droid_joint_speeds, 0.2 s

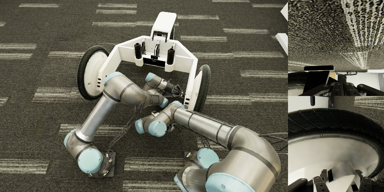R joints 131 -93 131 -74 -161 55, 288 -220 237, 42 -88 -20, -9 18 -98, 56. L joints 46 -31 85 -191 -151 38, 479 -287 76, -35 -88 -32, 93 -36 -1, 1. Camera -104 37 1076, 50 -1 -86, -1 -100 1

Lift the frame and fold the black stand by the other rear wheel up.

[0.00, 0.02, -0.01, 0.03, 0.02, 0.04, 0.18, 0.00, 0.00, 0.00, 0.00, 0.00, 0.00, 1.00]
